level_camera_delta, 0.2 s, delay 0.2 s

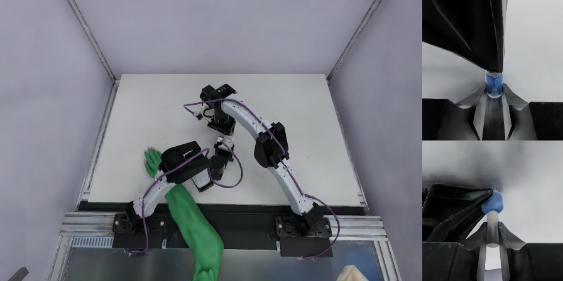R 58 871 528, 3 100 4, 45 -5 89, 16. L 62 920 518, 35 3 94, 94 0 -35, 20. Camera 945, -2 87 50, 100 2 0

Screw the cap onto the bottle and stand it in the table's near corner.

R498505509497598508484 L500500500500500500480
